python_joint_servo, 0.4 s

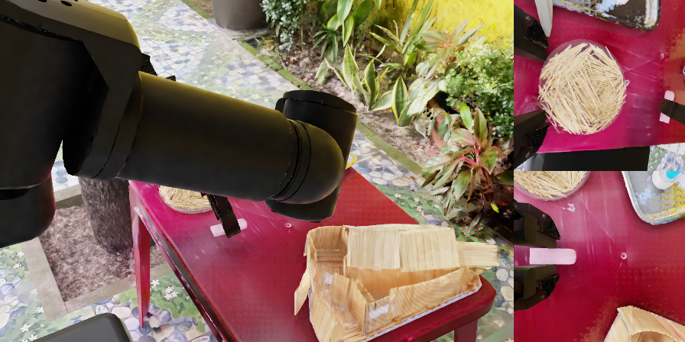R joints -68 -7 110 -100 -139 -23 -78, 322 88 48, 25 -4 -97, -14 -99 0, 23. L joints 5 63 -21 -90 9 -1 -56, 324 326 7, 10 -57 -82, -98 -18 0, 66. Camera -25 -615 740, 40 70 -59, 86 -50 0
right.servo_j([-1.185, -0.123, 1.912, -1.743, -2.418, -0.407, -1.364])
right.gripper.move(0.023)
left.servo_j([0.087, 1.096, -0.361, -1.567, 0.165, -0.013, -0.977])
left.gripper.move(0.066)

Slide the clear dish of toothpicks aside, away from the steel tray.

right.servo_j([-1.319, -0.189, 1.916, -1.622, -2.483, -0.024, -1.184])
right.gripper.move(0.012)
left.servo_j([-0.107, 0.992, -0.468, -1.495, 0.031, -0.075, -1.125])
